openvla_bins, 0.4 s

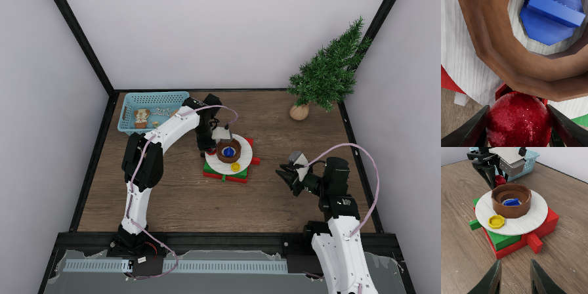R 203 77 842, -69 -31 65, 65 -65 38, 24. L -43 -2 1003, 16 49 86, 13 85 -51, 43. Camera 952, -2 -52 -85

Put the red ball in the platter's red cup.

128 128 128 128 128 128 65 128 128 128 128 128 127 109
